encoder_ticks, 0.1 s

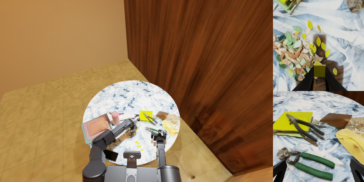R joints 4 4 -1 -104 -5 0 31, 443 -225 94, 93 0 -37, 0 -100 -1, 99. L joints 47 -16 -60 73 46 -7 -72, 499 19 58, 18 -25 -95, -80 -60 0, 17. Camera -86 -35 1229, 70 3 -72, 3 -100 -1
2095,2093,2039,862,1993,2045,2406,99,2579,1870,1360,2880,2575,1971,1229,17

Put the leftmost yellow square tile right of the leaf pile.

2095,2093,2039,862,1993,2045,2406,99,2621,1919,1367,2761,2577,1972,1254,12
